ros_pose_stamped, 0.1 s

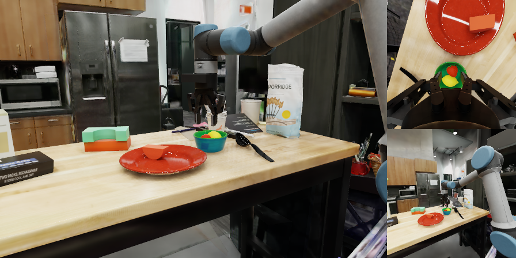R 606 70 109, 0 0 -100, 97 24 0, 51. Camera -35 723 292, 71 -66 -23, -68 -73 -1
pose: {position: {x: 0.6056, y: 0.0704, z: 0.1094}, orientation: {x: -0.615, y: -0.789, z: -0.002, w: 0.001}}
gripper: {position: 0.0508}

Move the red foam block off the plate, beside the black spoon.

pose: {position: {x: 0.6056, y: 0.0704, z: 0.1284}, orientation: {x: -0.615, y: -0.789, z: -0.002, w: 0.001}}
gripper: {position: 0.0509}
